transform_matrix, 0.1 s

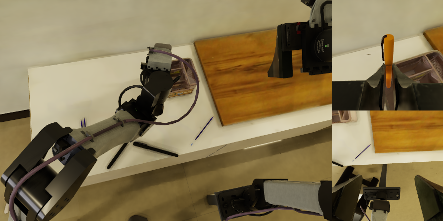R 271 -352 312, 47 0 -88, -1 -100 -1, 87. L 443 -97 113, 94 -28 -17, -28 -96 4, 9. Camera 65 18 737, 33 -16 -93, -19 -98 10
right matrix: 0.883 -0.005 0.470 0.271 -0.008 -1.000 0.003 -0.352 0.470 -0.007 -0.883 0.312; gripper: 0.087
left matrix: 0.173 -0.279 0.945 0.443 -0.011 -0.960 -0.281 -0.097 0.985 0.038 -0.169 0.113; gripper: 0.009

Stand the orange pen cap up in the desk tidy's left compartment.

left matrix: 0.176 -0.278 0.944 0.444 -0.010 -0.960 -0.281 -0.098 0.984 0.040 -0.172 0.109; gripper: 0.000
